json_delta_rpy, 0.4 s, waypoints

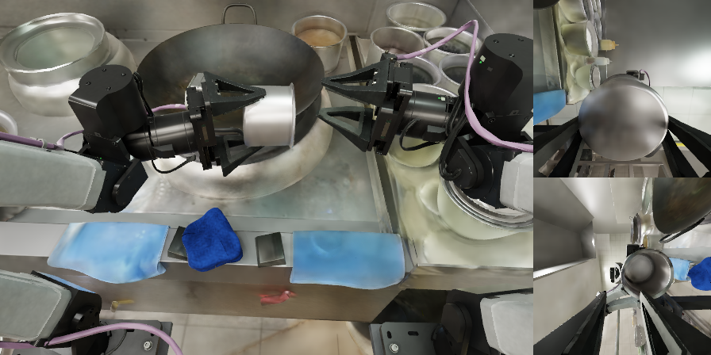R 248 -74 400, 27 96 0, -2 0 -100, 44. L 255 22 357, 26 -97 0, 2 1 100, 84. Camera -92 4 667, 62 1 -79, 1 -100 0

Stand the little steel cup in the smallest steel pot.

{"right": {"position": {"x": 0.0, "y": 0.0, "z": 0.4}, "rotation": {"roll": 0.0, "pitch": -0.2, "yaw": 0.0}}, "left": {"position": {"x": -2.0, "y": -0.8, "z": 1.6}, "rotation": {"roll": 0.0, "pitch": -0.4, "yaw": 0.0}, "grip": 0.82}}
